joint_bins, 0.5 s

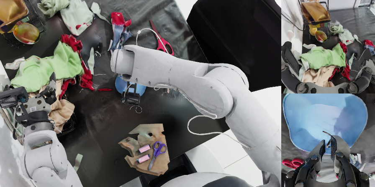R joints 13 -99 -61 -52 -64 -48 -17, 484 -40 30, 0 0 -100, 56 83 0, 10. L joints 71 -82 -92 -118 74 -5 -52, 557 238 320, 95 -16 -26, -16 -99 1, 121. Camera 302 11 1107, 9 -5 -99, -45 -89 0

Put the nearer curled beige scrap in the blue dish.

126 121 114 132 140 134 127 48 128 128 128 128 128 128 128 255
